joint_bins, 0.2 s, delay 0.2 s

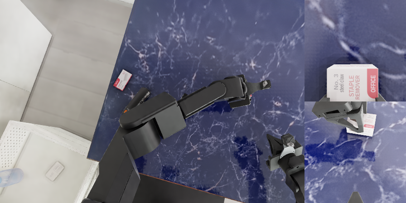R joints 14 31 -2 -116 -36 23 51, 328 -229 128, 62 44 -65, 58 -82 -1, 0. L joints 43 5 -59 53 32 -19 -57, 470 -141 25, 17 -40 -90, -92 -40 1, 32. Camera 227 126 1111, 13 3 -99, 24 -97 0

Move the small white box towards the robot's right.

128 128 128 128 128 128 128 0 128 128 128 128 128 128 128 73
